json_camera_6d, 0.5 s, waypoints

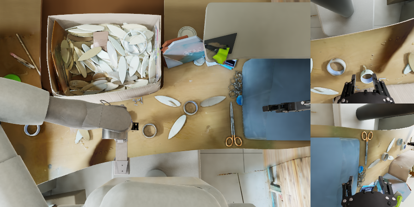R 388 19 872, -58 13 80, -81 -6 -58, 68. L -101 84 932, -3 14 99, -100 0 -3, 44. Camera 988, 0 -17 -98
{"right": {"position": [0.388, 0.019, 0.872], "rotation": [0.028, 0.990, -0.142, -0.812, -0.060, -0.580], "gripper": 0.068}, "left": {"position": [-0.101, 0.084, 0.932], "rotation": [0.007, 0.990, -0.139, -0.999, 0.002, -0.034], "gripper": 0.044}}

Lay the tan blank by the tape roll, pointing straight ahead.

{"right": {"position": [0.388, 0.019, 0.872], "rotation": [0.028, 0.989, -0.142, -0.812, -0.061, -0.580], "gripper": 0.070}, "left": {"position": [-0.259, 0.090, 0.939], "rotation": [0.495, 0.866, -0.078, -0.867, 0.485, -0.114], "gripper": 0.044}}
